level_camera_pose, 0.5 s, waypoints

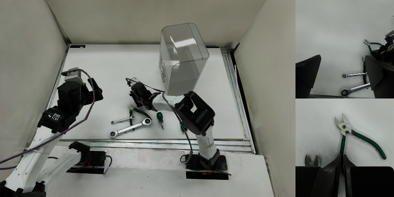R -71 894 472, -42 71 57, 80 0 59, 6. L -270 667 395, -1 49 87, 97 -22 13, 87. Camera 913, -1 88 47, 100 1 0
R482723368458571557580500559006 L433667349499549587597478513087

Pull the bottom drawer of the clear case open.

R487709365460572556581499559000 L453669364534531589593477472087
